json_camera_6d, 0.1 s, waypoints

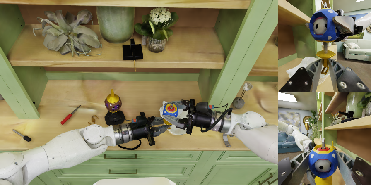R 105 73 814, -97 -19 13, 23 -74 63, 54. L 115 128 874, 96 -18 20, 27 73 -63, 14. Camera 909, 2 -65 -76
{"right": {"position": [0.105, 0.073, 0.814], "rotation": [0.027, -0.643, -0.766, 0.232, -0.741, 0.630], "gripper": 0.054}, "left": {"position": [0.115, 0.128, 0.874], "rotation": [0.035, -0.657, -0.753, 0.272, 0.731, -0.626], "gripper": 0.014}}

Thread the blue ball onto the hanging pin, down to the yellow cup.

{"right": {"position": [0.107, 0.078, 0.822], "rotation": [0.034, -0.641, -0.767, 0.236, -0.741, 0.629], "gripper": 0.048}, "left": {"position": [0.115, 0.128, 0.874], "rotation": [0.043, -0.655, -0.755, 0.271, 0.735, -0.622], "gripper": 0.000}}
